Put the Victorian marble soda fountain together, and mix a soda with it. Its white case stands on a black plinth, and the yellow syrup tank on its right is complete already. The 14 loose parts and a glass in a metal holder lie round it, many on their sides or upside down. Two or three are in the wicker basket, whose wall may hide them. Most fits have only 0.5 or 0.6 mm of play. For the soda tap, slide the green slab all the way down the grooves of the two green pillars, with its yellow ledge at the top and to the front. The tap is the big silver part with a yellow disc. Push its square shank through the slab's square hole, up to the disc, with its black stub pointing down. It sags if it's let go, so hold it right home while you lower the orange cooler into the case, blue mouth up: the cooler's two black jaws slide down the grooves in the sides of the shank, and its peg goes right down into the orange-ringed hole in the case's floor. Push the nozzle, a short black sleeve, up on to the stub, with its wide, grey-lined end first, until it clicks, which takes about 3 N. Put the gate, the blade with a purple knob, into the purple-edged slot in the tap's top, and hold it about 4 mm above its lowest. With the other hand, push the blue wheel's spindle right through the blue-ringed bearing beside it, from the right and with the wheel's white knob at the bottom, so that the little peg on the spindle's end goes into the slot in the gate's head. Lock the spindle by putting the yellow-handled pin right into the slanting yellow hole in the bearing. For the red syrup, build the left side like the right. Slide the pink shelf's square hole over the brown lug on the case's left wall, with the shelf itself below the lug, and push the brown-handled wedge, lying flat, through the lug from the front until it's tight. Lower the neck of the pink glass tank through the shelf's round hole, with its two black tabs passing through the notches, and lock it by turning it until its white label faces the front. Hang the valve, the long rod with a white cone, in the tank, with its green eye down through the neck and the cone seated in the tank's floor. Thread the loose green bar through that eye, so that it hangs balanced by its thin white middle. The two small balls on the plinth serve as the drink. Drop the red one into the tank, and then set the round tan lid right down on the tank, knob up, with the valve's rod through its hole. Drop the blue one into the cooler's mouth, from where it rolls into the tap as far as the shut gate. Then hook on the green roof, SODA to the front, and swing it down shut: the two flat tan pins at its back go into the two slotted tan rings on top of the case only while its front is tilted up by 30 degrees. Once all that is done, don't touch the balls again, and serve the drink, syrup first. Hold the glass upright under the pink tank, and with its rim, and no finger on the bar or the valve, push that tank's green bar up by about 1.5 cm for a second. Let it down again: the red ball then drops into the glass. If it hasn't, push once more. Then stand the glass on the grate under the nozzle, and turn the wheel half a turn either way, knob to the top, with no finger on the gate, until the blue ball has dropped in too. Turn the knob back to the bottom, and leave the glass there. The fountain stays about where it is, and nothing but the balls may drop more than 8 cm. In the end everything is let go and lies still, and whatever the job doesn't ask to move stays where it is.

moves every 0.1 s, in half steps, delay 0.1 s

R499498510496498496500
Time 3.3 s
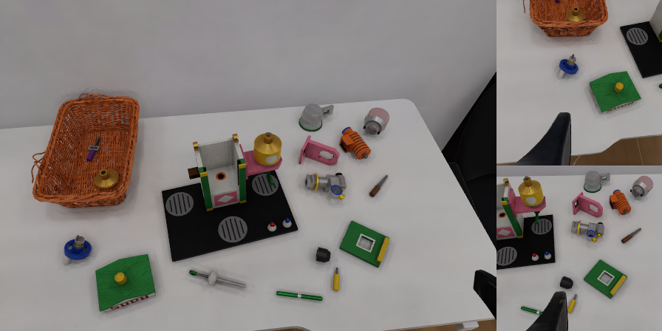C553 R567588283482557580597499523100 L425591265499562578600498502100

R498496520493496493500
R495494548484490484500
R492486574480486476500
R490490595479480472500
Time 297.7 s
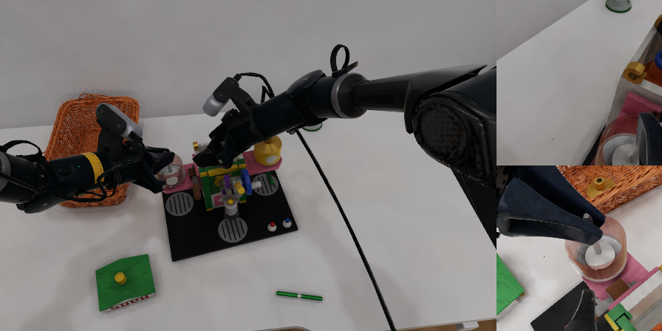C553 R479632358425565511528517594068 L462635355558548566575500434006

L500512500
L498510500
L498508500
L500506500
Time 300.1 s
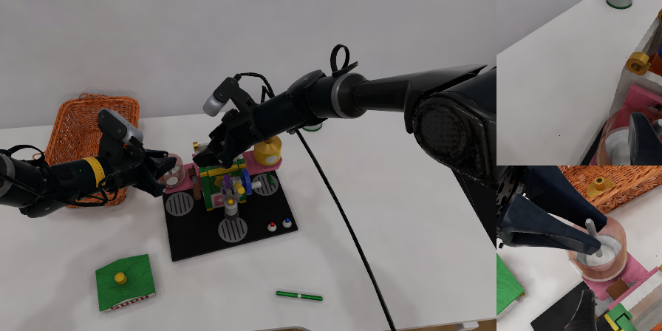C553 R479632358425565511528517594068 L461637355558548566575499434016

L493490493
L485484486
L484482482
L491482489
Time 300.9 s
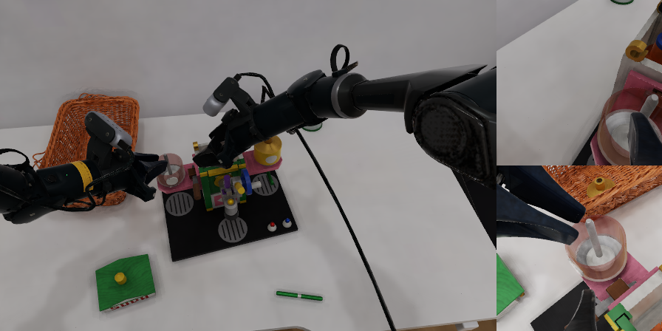C553 R479632358425565511528517594068 L457635352557549566576499435016

L495482487
L497484490
L501488494
L502490498
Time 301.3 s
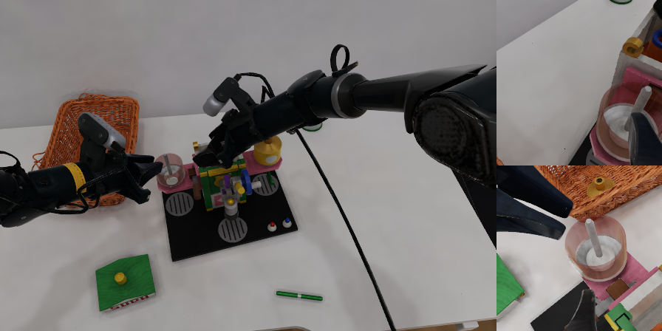C553 R479632358425565511528517594068 L456634350557549566576500435016

L504490498
L504490498
L504490498
L504492500
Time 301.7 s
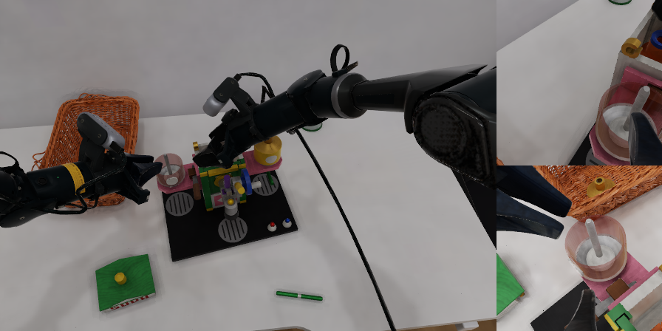C553 R479632358425565511528517594068 L456634350557548566576500435016

L502496500
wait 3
R501488488500498498500
R504476478503498494500
R518454446503496486500
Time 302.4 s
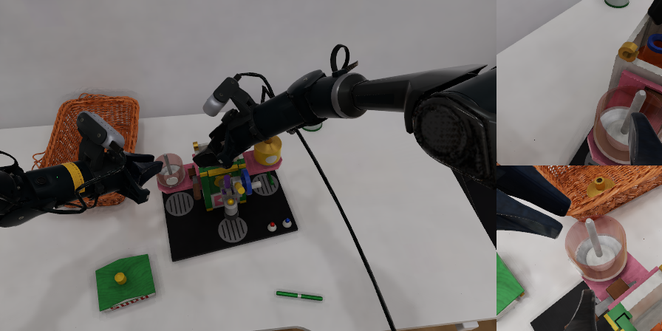C553 R479631358425565511528517595068 L456633350558548566575500434016

R528434420506494479500
R535450411507494473493
R541472414507496471493
R548494421505498470500
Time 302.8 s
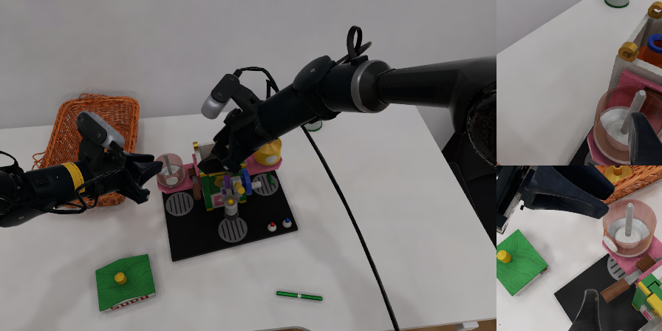C553 R483622346432573509526513596063 L456633350558548566575500434016

R536502447504500478500
R537516456504500478495
R541528454505500474495
R548540445503500470500
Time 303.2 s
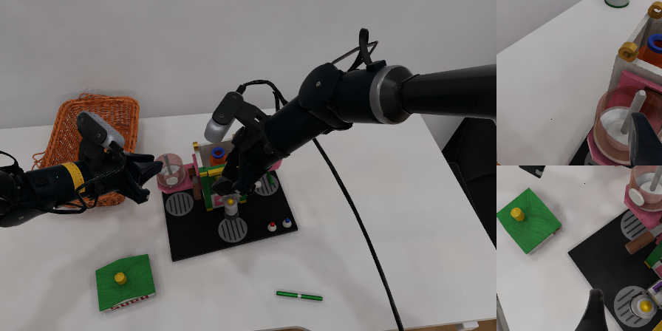C553 R490623335442581508526509596058 L456633350558548566575500434016

R537530458504500476500
R536536462504498478494
R538544464504498476494
R545554458503496474500
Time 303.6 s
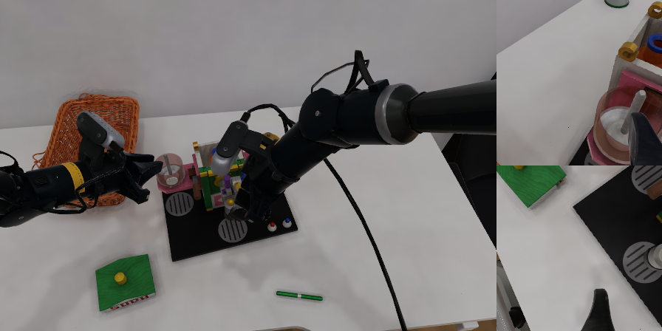C553 R496629327454589506526507596053 L456633350558548566575500434016

R536542467502498478500
R535544471502496478500
R535552469502496478500
R540564466503494474500
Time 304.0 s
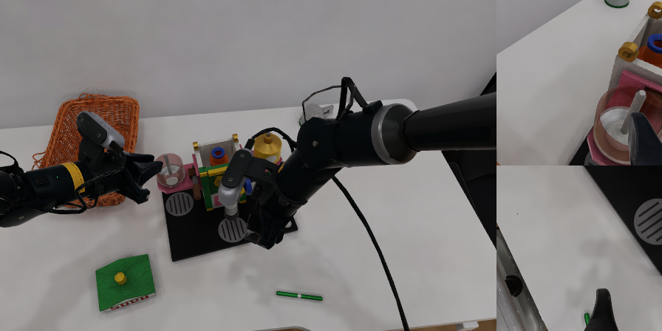C553 R503637321466594504525504597051 L456633350558548566575500434016

R533558471502494478500
R535560471502492478500
R535564469502492478500
R540572464500492476500
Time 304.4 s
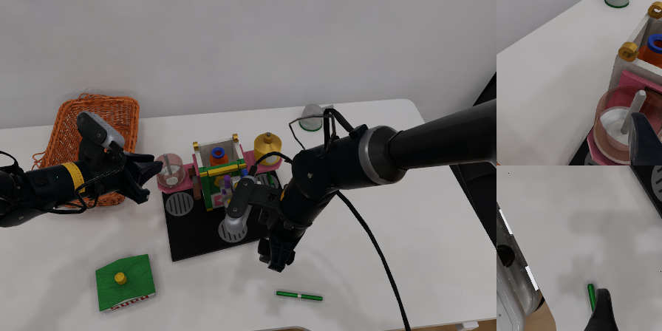C553 R509646316479598503522502598051 L456633350558548566575500434016

R533558471500492480500
R529552475500490482495
R525550476502490484500
R523548476501490486500
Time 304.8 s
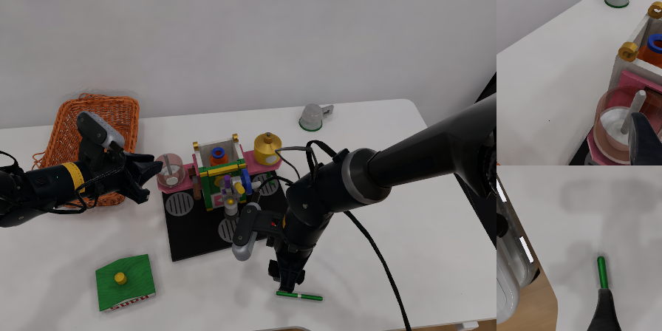C553 R514655311491600501518501598048 L456633350558548566575500434016

R523542476501490488500
R518536482501492490500
R514530485501492492500
R511524487501494494500
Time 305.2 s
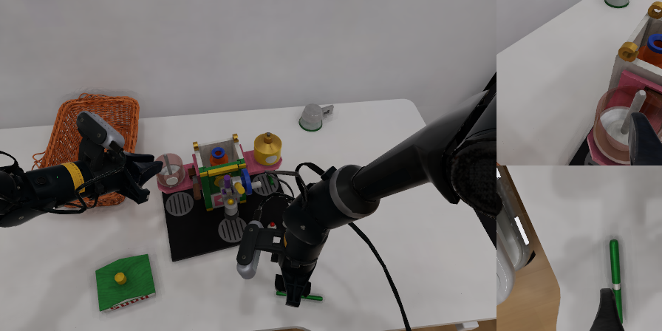C553 R518661308498600500515500599047 L456633350558548566575500434016

R509520487500494496500
R509520487500494496500
R507520487500494496500
R507520487500494496500
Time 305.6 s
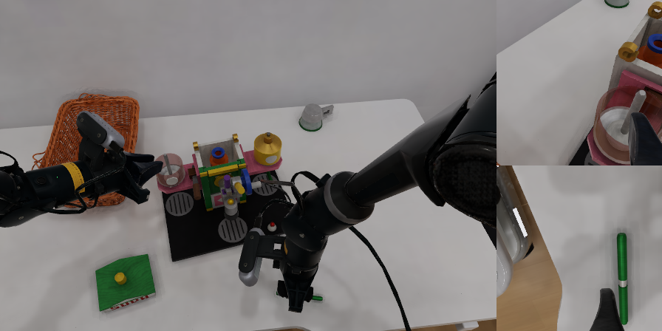C553 R519663307501600500513500599047 L456633350558548566575500434016

R507516489500494496500
R505510490
R503506492
R503506494
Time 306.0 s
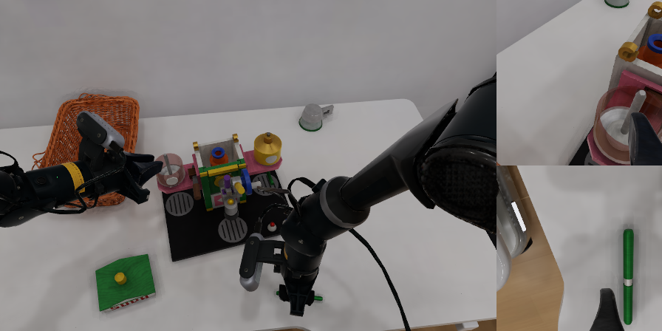C553 R520665306503600500512500599047 L456633350558548566575500434016

R503506494
R503506494
R501504494
R500502496
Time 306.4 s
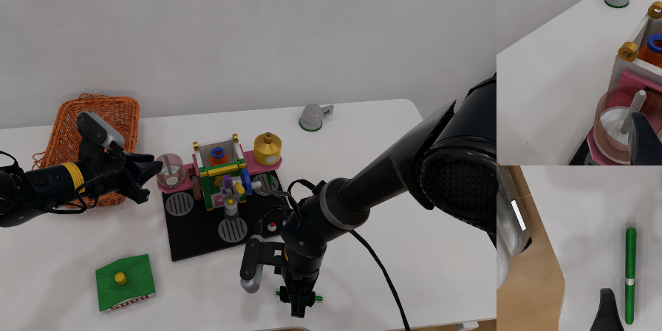C553 R520665306503600500511500599047 L456633350558548566575500434016

hold
hold
hold
hold
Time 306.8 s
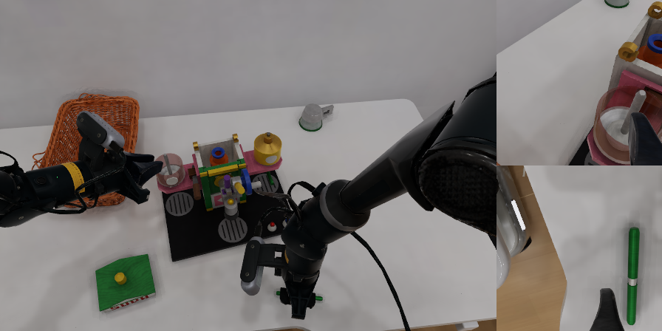C553 R520666305503600500510500599047 L456633350558548566575500434016

R496502502500500500493
R492504503500500500492
R485510505498500500483
R477514508498500502486
R479524510500500502492
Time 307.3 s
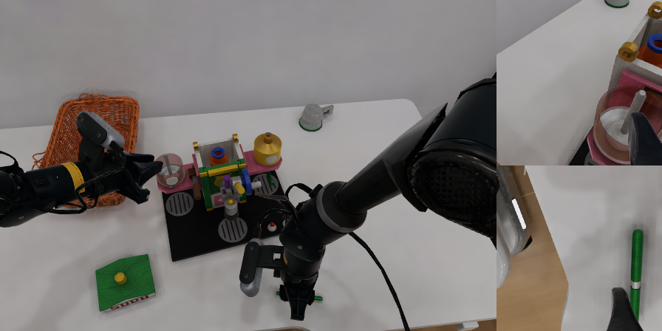C553 R520667305504600499510500599030 L456633350558548566575500434016

R487530507
R491528505
R491524507
R491520509
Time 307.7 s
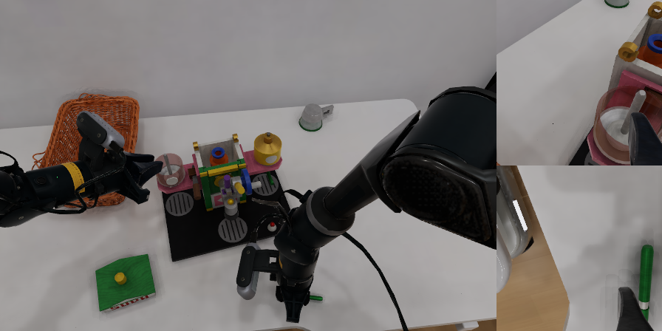C553 R519672305504600498510501599025 L456633350558548566575500434016

R491518509
R491516509
R493514509
R491512509
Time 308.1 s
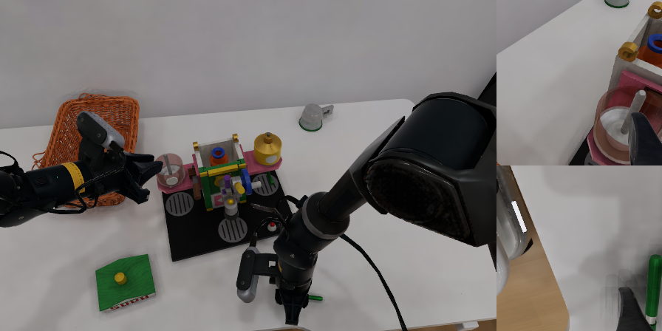C553 R519675305504600498510501600025 L456633350558548566575500434016

R493512509
R493506509
R493502509
R493500509
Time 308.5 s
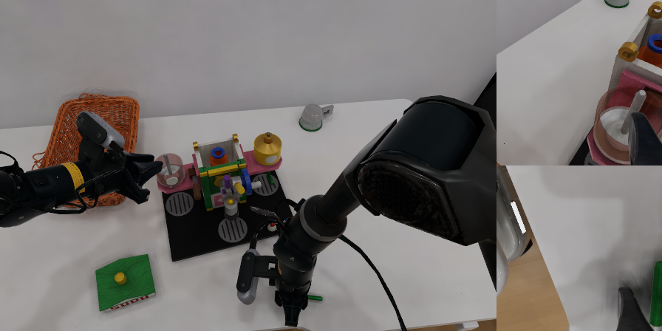C553 R519677305504600498510501600025 L456633350558548566575500434016

R493500509
R493500509
R493500509
R493500509
R493500507
hold
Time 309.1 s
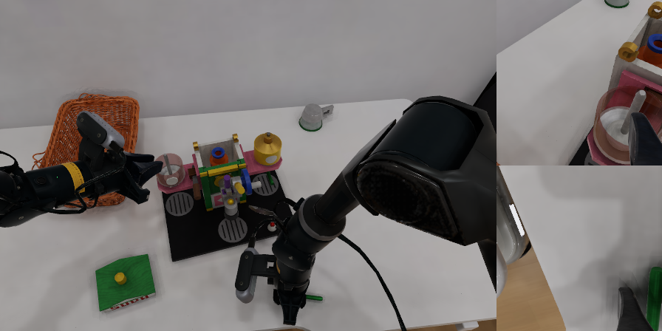C553 R518677306503600499510501600025 L456633350558548566575500434016

hold
hold
hold
R502500498498502500476
R502500498498502500476
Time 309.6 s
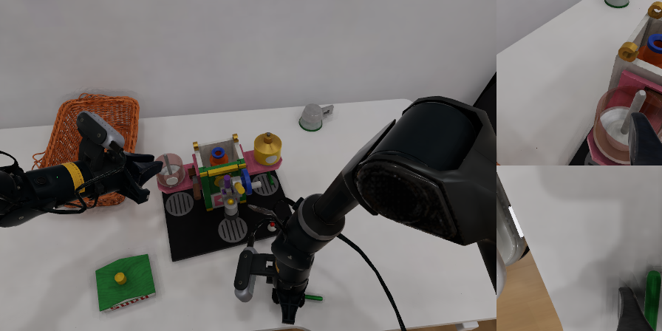C553 R518677306503600499510500600018 L456633350558548566575500434016

R502494498498500498490
R502488496498500498494
R500466496500500500494
R500442496500500500494
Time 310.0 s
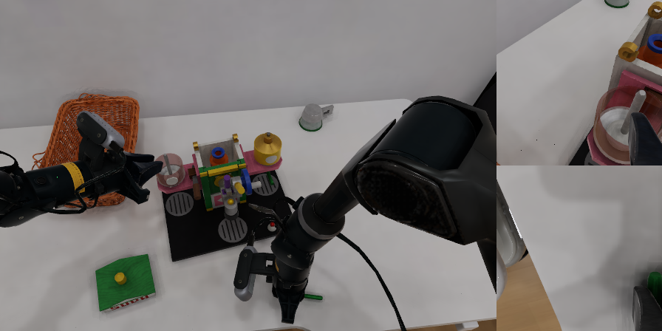C553 R517677306503600499510501599007 L456633350558548566575500434016

R502420496
R505410492
R509426489
R509444487
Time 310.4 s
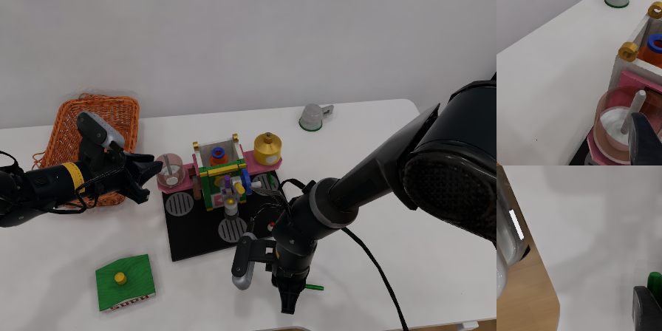C553 R517665308501600501511499599007 L456633350558548566575500434016

R510468485
R507482487
R505490486
R505492488
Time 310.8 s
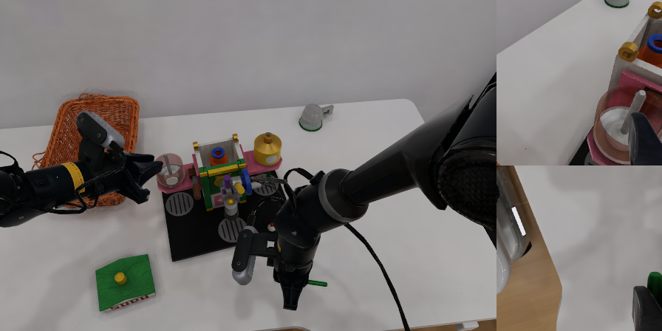C553 R517661307502600500511500599007 L456633350558548566575500434016

R505492488
R505492490
R503494492
R503496494
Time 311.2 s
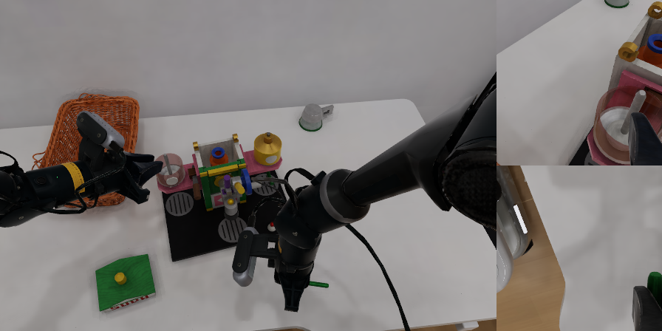C553 R517660306503600500511500599007 L456633350558548566575500434016

hold
hold
hold
hold
